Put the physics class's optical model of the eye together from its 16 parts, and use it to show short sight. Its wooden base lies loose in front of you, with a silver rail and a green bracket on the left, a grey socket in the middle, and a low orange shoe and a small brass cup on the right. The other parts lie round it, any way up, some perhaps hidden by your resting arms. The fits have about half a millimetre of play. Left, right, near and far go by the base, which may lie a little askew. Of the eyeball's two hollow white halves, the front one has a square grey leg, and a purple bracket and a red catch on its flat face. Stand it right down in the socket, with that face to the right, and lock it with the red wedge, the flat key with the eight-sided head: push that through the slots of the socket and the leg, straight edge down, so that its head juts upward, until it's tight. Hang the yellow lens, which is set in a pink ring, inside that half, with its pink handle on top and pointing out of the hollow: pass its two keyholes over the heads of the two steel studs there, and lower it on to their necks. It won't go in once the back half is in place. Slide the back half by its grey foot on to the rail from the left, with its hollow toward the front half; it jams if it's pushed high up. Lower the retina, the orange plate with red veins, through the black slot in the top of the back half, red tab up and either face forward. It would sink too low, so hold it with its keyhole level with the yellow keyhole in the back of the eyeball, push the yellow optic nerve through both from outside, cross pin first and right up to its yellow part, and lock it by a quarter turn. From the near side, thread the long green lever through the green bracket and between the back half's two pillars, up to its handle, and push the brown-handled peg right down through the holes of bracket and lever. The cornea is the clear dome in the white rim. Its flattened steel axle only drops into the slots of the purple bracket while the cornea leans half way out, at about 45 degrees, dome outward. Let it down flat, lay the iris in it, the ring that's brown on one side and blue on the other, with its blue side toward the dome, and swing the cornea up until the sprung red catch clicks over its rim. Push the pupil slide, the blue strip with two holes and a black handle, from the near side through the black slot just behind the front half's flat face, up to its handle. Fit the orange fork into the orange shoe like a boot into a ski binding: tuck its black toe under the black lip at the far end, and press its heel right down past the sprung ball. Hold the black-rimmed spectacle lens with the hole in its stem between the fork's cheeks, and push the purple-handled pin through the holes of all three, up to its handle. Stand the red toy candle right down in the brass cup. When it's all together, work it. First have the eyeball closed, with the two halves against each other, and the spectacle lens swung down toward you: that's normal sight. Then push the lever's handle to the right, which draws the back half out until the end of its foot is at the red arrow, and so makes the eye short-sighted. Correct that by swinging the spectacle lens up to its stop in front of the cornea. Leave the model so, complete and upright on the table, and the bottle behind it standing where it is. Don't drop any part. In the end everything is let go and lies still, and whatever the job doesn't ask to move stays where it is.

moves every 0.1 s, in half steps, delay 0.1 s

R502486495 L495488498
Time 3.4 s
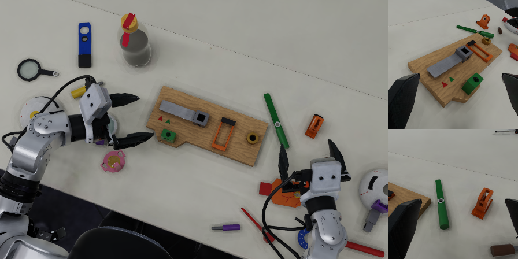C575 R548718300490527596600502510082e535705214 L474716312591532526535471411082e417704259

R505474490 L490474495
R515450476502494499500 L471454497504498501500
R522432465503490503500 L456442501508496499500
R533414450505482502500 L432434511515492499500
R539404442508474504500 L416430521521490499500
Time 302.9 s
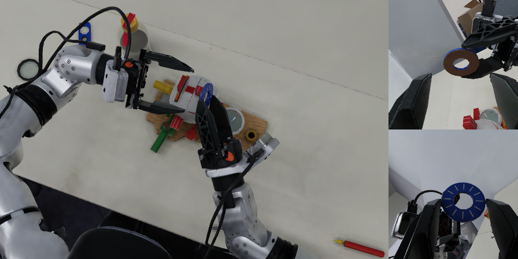C575 R502675308474466590540582542042e546695236 L496675310596497473478552418058e426670288

L518504491
L519502493
L520502491
L522502490
L519502489
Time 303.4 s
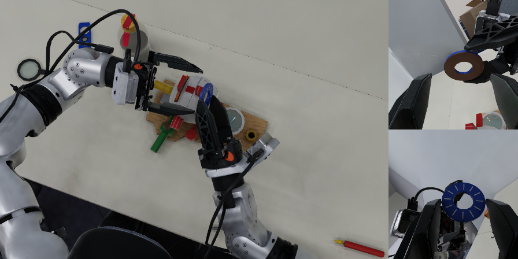C575 R502675308474466590540582542042e546695236 L499675310596497473479552417058e427670289

L514502491501502502494
L508502493501502502494
L506502494
L505502496
L505502496
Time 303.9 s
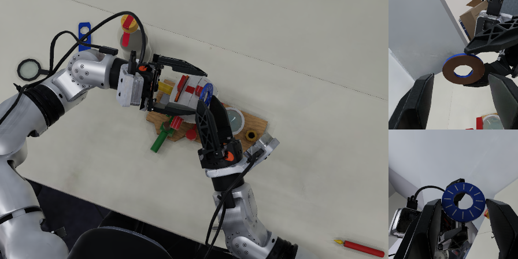C575 R502676308474466590540582542042e546695236 L500676309596497473479552417052e427670289

L505502496
L504502494501502502460
L503502497500502500460
L502500499500502500461
L500498500500500500480
hold
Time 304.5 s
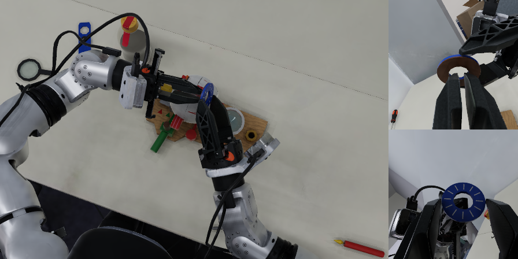C575 R502675308475466590540582542042e546695236 L501676308596498471476552418000e428670289

L499496503
hold
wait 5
L500500500500500500540
L500500500500500500540
L500500500500500500540
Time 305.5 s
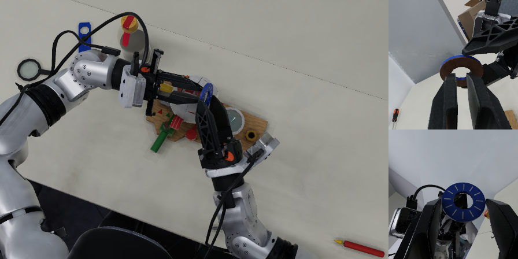C575 R502675308474466590540582542042e546695236 L501676309596498472478552418036e428670289

L500500500499500498529
L500500500499500498516
L499500498500502500507
hold
hold
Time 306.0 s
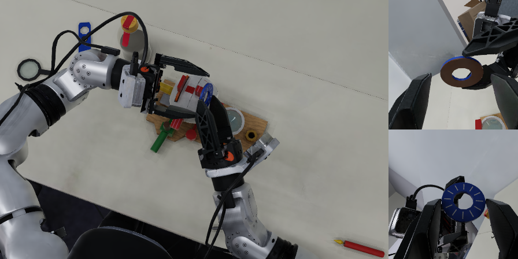C575 R502676308474466590540582542042e546695236 L501676308596498471477552418058e427670289

hold
L491502503
L481502507
L475502509
L479498507
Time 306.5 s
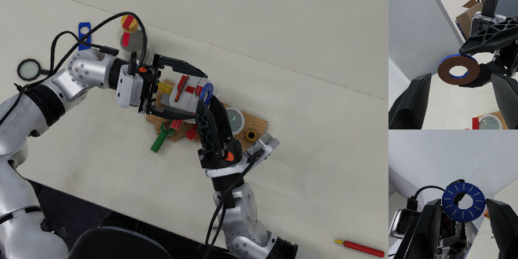C575 R502676308474466590540582542042e546695236 L498676309596497471476552418058e427670289

L483498506
L483500506
L481502507
L479500507
L479500507
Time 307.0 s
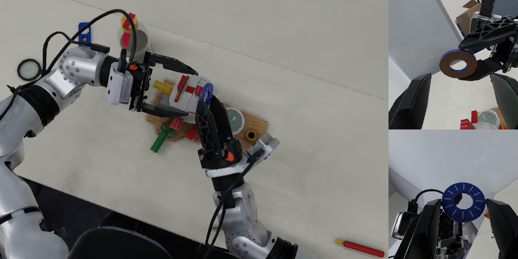C575 R502676308474466590540582542042e546695236 L496676309596497471476552418058e426670288

L486500507
L491500505
L495500504
hold
L496502501
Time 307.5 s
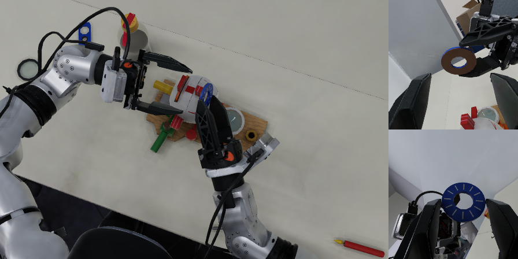C575 R502676308474466590540582542042e546695236 L494676310596497471476552418058e425670288

hold
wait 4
L512500498
L521500495
L525502491
L524500489
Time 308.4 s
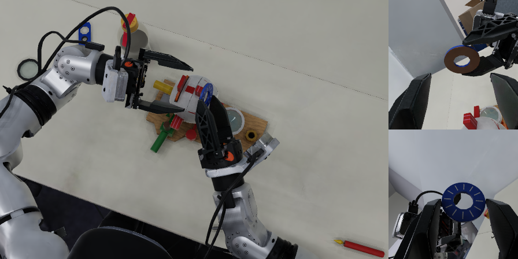C575 R502676308474466590540582542042e546695236 L496676310596497473478552417058e426670288

L522500490
L522500490
L522500490499504503500
L522498490
L521498493
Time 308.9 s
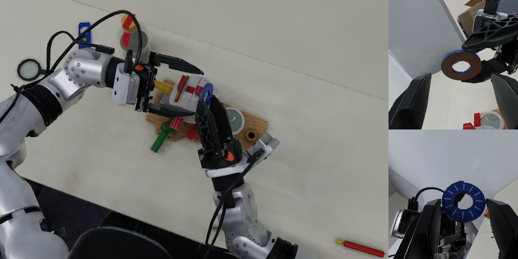C575 R502676308474466590540582542042e546695236 L499676309596498472477551417058e427670289

L514500493500502500493
L509500495500502500493
L505498496502502499495
L505498496
L505498496
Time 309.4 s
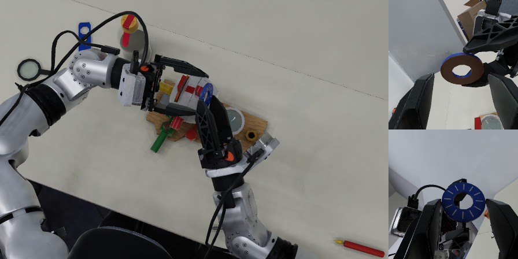C575 R502676308474466590540582542042e546695236 L501676309596498472477551417052e428670289

L504498494
L503498497500502500460
L501498497500500500460
L501500497501502502460
L501506485501508504479
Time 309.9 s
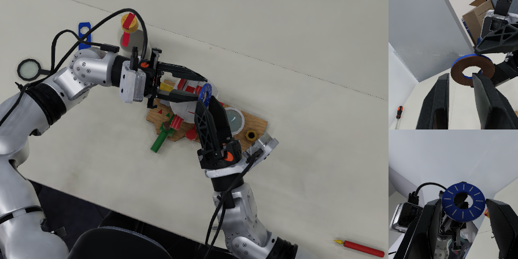C575 R501676307474466590539582542042e546695236 L501675311597497475480551417006e428670289

R504498501 L503506484501508502494
L498498505
L498498507
L498498507
hold
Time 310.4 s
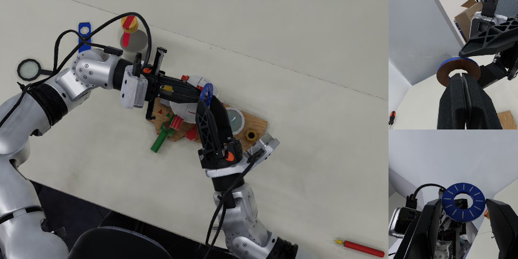C575 R502675307474466590540582542042e546694236 L501676308595498470475552418000e428670289

hold
hold
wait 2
L500500500500498500540
L500502500500498500540
L499502498501500502540
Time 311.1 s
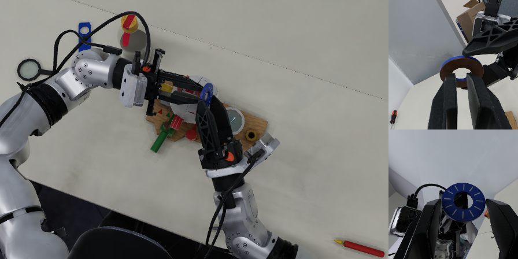C575 R502675307475466590540582542042e546694236 L501675309596497472478552417029e428670289

L501504496501502502529
L501504496501502502516
L501502497500500500506
hold
hold
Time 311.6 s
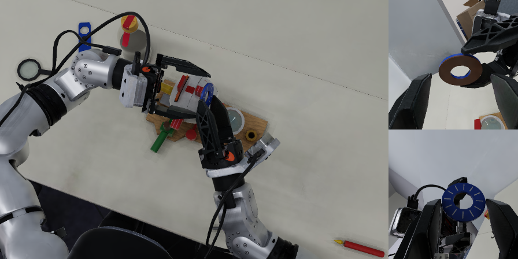C575 R502675307474466590540582542042e546694236 L501676308596498472477551418058e428670289

hold
L487500505
L477500508
L474498509
L484494508
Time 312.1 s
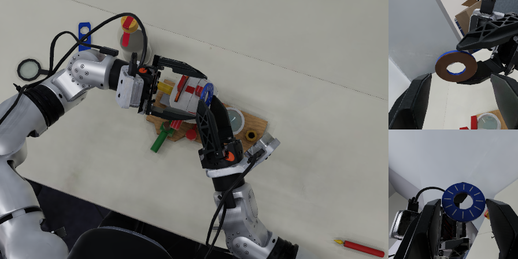C575 R502675307474466590540582542042e546694236 L499677308596499471475551418058e427670289

L486494507
L486496507
L482496509
L482496509
L482496509
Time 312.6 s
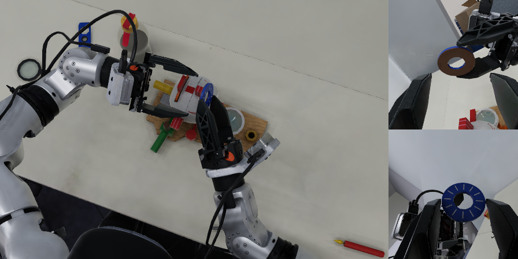C575 R502675307474466590540582542042e546694236 L495677309596499471475551418058e425670288

L487496507
L493494505
L497496503
L499496503
L499496503
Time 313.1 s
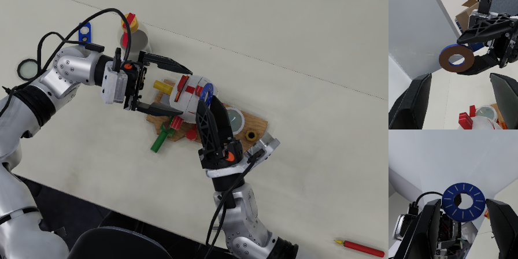C575 R502675307474466590540582542042e546694236 L494676310596498471476551418058e425670288

L499496503
L499496503
hold
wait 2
L512500498
L524500496
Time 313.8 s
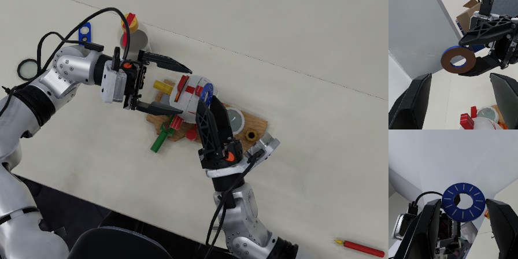C575 R502675307474466590540582542042e546694236 L494676310596497472477551417058e425670288

L523502494
L524504489
L522502490
L523502488
L522502490
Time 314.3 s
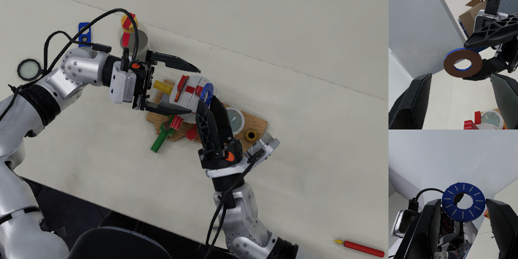C575 R502675307474466590540582542042e546694236 L498676310596497473478551417058e426670289

L516502490
L516502490
L518502490
L516500492
L512500492
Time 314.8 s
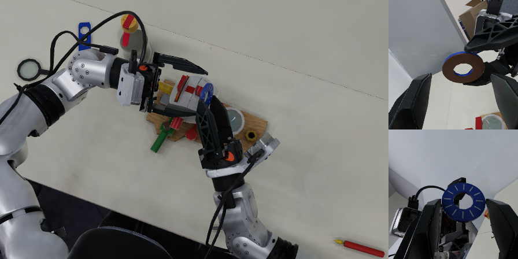C575 R502675307474466590540582542042e546694236 L501676309596497473478551417058e427670289

L506502494
L504502494
L505500496
L504500494
L502502495
L501502497
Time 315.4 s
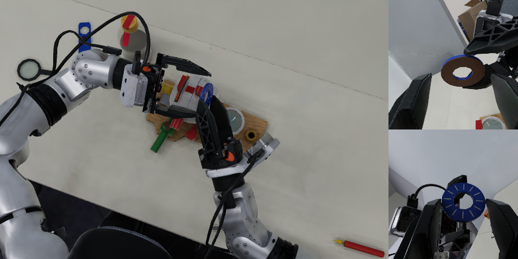C575 R502675307474466590540582542042e546694236 L502676308596498472477551417058e428670289

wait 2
L503498497
L503496497
L503498497500502500493
L500498500500500500493
L500500500500500500495
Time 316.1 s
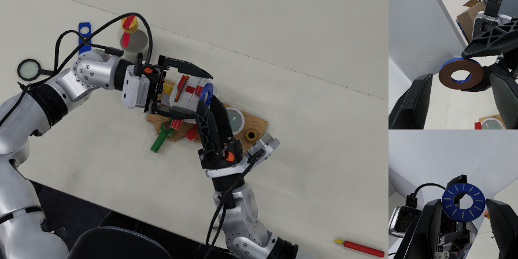C575 R502675307474466590540582542042e546694236 L502676307596498471476552418052e428670289

L499498503
L499498503
hold
L500498500500500500460
L499498503500498500460
L498500501500500500460
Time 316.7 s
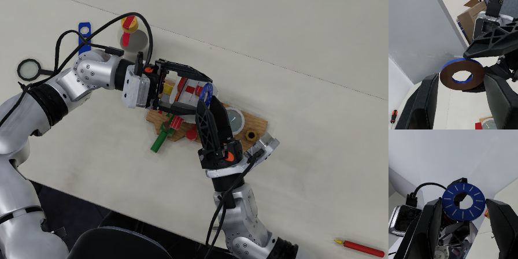C575 R502675307474466590540582542042e546694236 L502675308596498472477551417043e428670289

L498500501500500500460
L498500501500500500460
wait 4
L500500500500500500514
L500500500500500500505
hold
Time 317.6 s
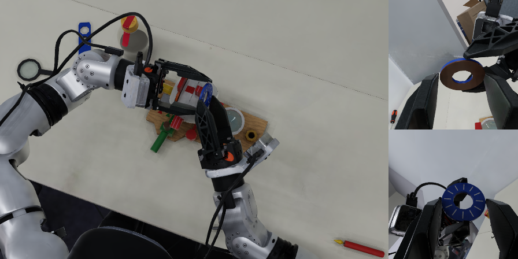C575 R502675307474466590540582542042e546694236 L502675308596498471476552418050e428669289

hold
hold
hold
hold
hold
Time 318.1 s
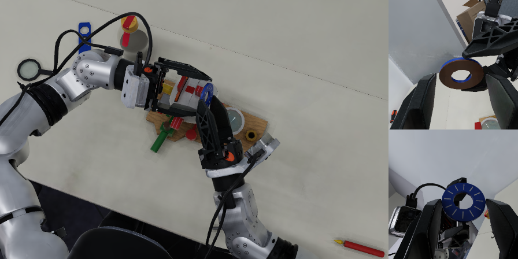C575 R502675307474466590540582542042e546694236 L502675308596498472477552418048e428669289

hold
L498502501
L494502502
L496502499
L496498501
L498500501
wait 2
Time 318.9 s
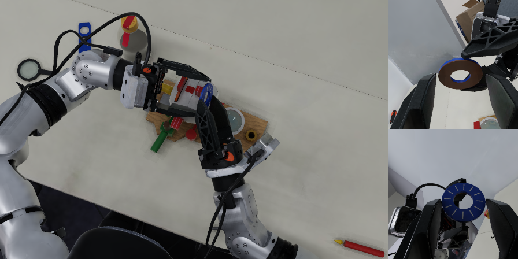C575 R502675307474466590540582542042e546694236 L502675308596498471476552418048e428670289

hold
L498500501500500500460
L498500501500500500460
L499502498501502502460
L499500498500500500460
L500500500500500500460
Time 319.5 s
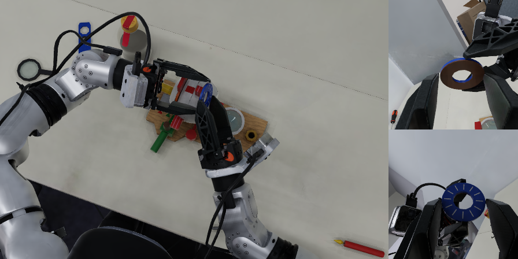C575 R501675307474466590540582542042e546694236 L501675308596498471477551418043e428670289

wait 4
R500500500500500500514
R500500500500500500513
R500500500500500500511
R496502499
R496502499
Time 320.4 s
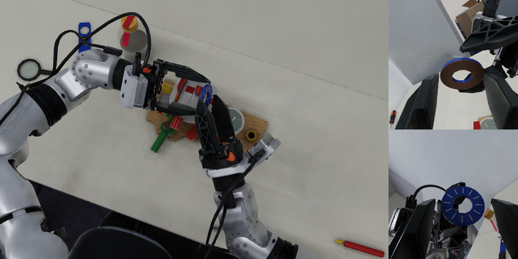C575 R502675307475466591540582542054e546694235 L501675308596498471476552418043e428670289

hold
hold
R502504487
R507510472
R515516459499500496500 L501502496505502509490
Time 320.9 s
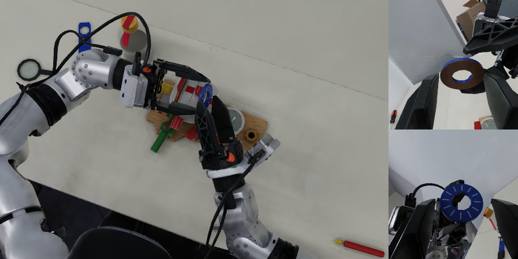C575 R503677305475467591541582541054e548693232 L501675308596498471476552418043e428668289

R521514450500500494500 L502502493512504517490
R535516460497502480500 L504506488520506527490
R544514470494502472500 L507510485523508534490
R553516481492504465500 L507512485524508538490
R557520486487506464500 L507514485524508538490
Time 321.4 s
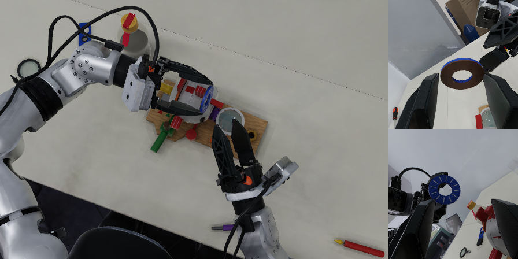C575 R513682298471477593558573536054e553683222 L503675306593521469462558428043e428662289

R557520488487506462500 L505514485524508538490
R559520488487506462500 L504514486525508540490
R559522488489506462500e507440466 L502514489525508540490
R562524489489508462500e502444470 L502514489525506540490
R565522492488508460500 L504514488524506538490
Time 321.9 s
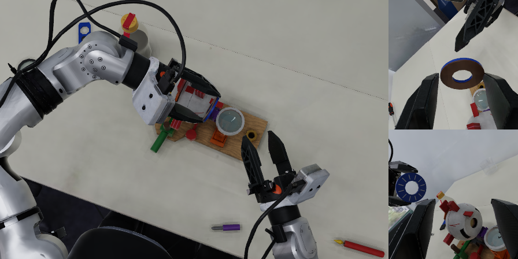C575 R525687295471494596577557527054e557670216 L503675303582548469444558441043e430654288

R568518493489508457500 L504514488524508538490
R569524491487510458500 L504514488524508538490
R571526490487510458500 L503512490527506539490
R570526488487510458500 L504520494527506539490
R568526489487508456500 L508530497527506539490e537484502
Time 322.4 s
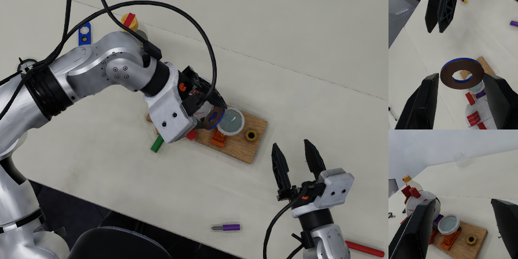C575 R540691293478512597594529518054e556659213 L505677299561576477423549459043e437647288

R570528488487508456500 L511544507526506538490e544494506
R572530487484510455500 L515546514528504537490
R566528488486510460500 L516550516528504537490
R559524488488508466500 L514550521530502536490
R539518491493506479500 L512552521530504536490
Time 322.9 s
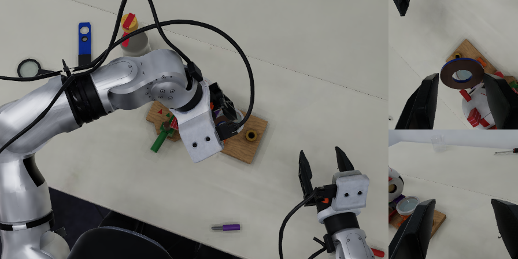C575 R550695291486524596599506513054e555655213 L509687299540591488411535471043e447645288

R525510493496504489500 L512552521530504536490
R513506495496504495500 L512550521530504536490
R511504496 L512548523532504536490
R511504496 L513548525532504536490
R511504496 L512546528532502536490
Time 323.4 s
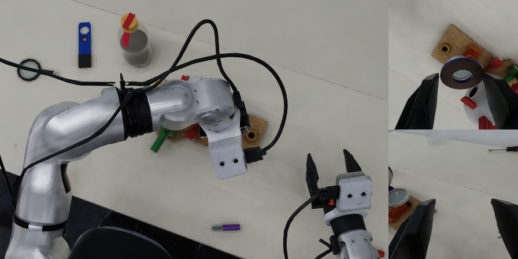C575 R552696291488526596599502512054e555654213 L513699300512599506402513486043e463647285

R508502497 L512544528533502535490
R508502499 L510546528533502535490
R504500501 L503546537527500529490
L495540546522498520490
L489532548518498515490
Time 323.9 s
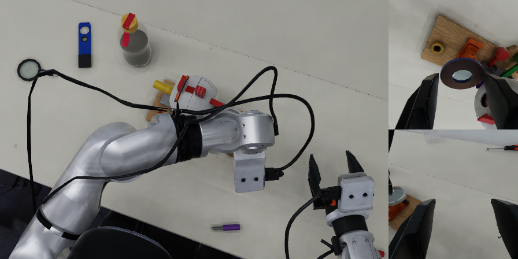C575 R553696290489527596599501512054e555654213 L516709302494598520401496491043e474653281

L491520535515498512490
L490516533511498507490
L490512531508498504490
L489512529508498504490
L490510527508498504490
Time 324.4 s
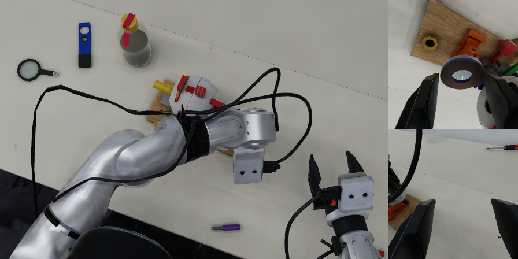C575 R553696290489527596599501511054e555654213 L515714307490597523401492491043e477658281

L490510525508498504490
L490510525508498504490
L492510524508500504490
L492506520508500504490
L493502517508500504490
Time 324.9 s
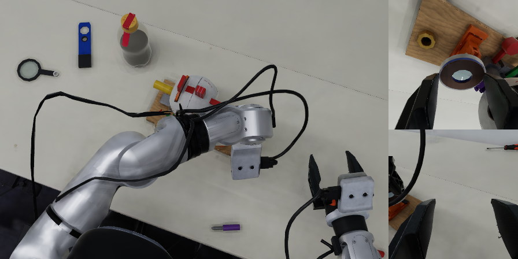C575 R553697290489527596599501511054e555654213 L514717309490597524401492491043e477661281

L493498515505498502490
L492498513506498504490
L494498513505498502490
L494498513507498502490
L495498510505498502490
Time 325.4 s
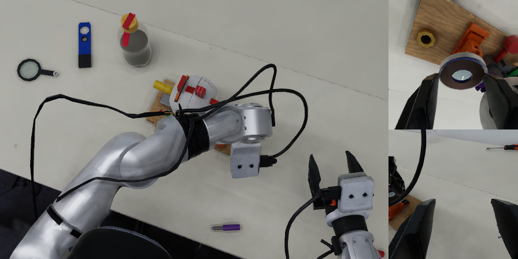C575 R553697290489527596599501511054e555654213 L514717310490596525401492490043e477661281

L494498508
L498496505
hold
hold
hold
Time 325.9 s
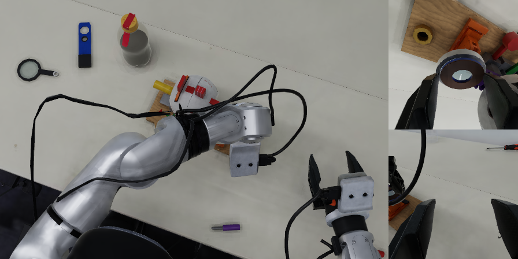C575 R553697290489527596599501511054e555654213 L514717310489596526401491490043e477661281

hold
L501498504
L500500506504500499490
L501500508
L499504504
hold
L501504497
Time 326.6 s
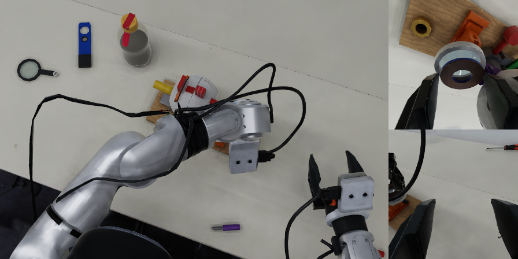C575 R553696290489527596599501511054e555654213 L513716312489595528401492489043e477661281

L502506495
L502506495
L501504497
hold
hold
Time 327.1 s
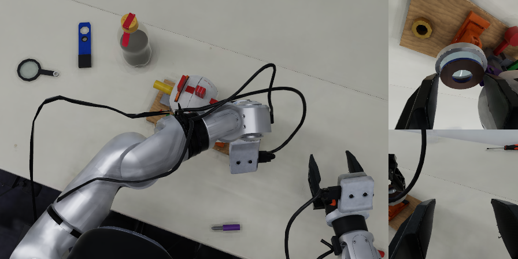C575 R553696290489527596599501511054e555654213 L514716312489595528401492489043e477662281

hold
L499504498504500499490
L501506497
L499508498504500499490
L501504502
hold
